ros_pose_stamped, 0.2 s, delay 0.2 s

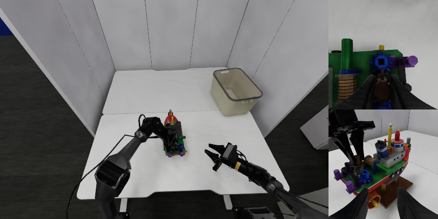R 276 -148 231, 65 73 -22, 74 -67 -2, 35. L 333 16 199, 0 -49 -87, -100 2 -1, 17. Camera -45 70 929, 65 0 -76, -3 -100 -3
right_pose: {position: {x: 0.2757, y: -0.1482, z: 0.2311}, orientation: {x: -0.717, y: -0.314, z: -0.567, w: 0.259}}
right_gripper: {position: 0.0346}
left_pose: {position: {x: 0.3333, y: 0.0157, z: 0.1988}, orientation: {x: 0.678, y: -0.690, z: 0.181, w: 0.179}}
left_gripper: {position: 0.0173}

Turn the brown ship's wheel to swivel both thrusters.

right_pose: {position: {x: 0.2756, y: -0.1482, z: 0.2309}, orientation: {x: -0.717, y: -0.314, z: -0.566, w: 0.260}}
right_gripper: {position: 0.0351}
left_pose: {position: {x: 0.3327, y: 0.0156, z: 0.2018}, orientation: {x: 0.678, y: -0.689, z: 0.183, w: 0.180}}
left_gripper: {position: 0.0292}
